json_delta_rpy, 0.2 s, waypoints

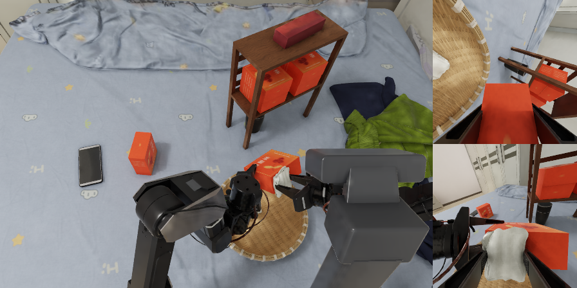R 286 -10 229, 58 58 -58, 62 -77 -16, 42. L 329 54 182, 81 -40 -43, 55 24 80, 49. Camera 0 194 876, 53 -4 -85, -4 -100 2

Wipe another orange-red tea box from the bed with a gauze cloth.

{"right": {"position": {"x": 38.4, "y": -46.1, "z": -9.0}, "rotation": {"roll": -0.2, "pitch": 0.1, "yaw": -1.0}, "grip": 0.00}, "left": {"position": {"x": -1.2, "y": -2.2, "z": 2.2}, "rotation": {"roll": -0.8, "pitch": -0.2, "yaw": -1.1}, "grip": 0.07}}
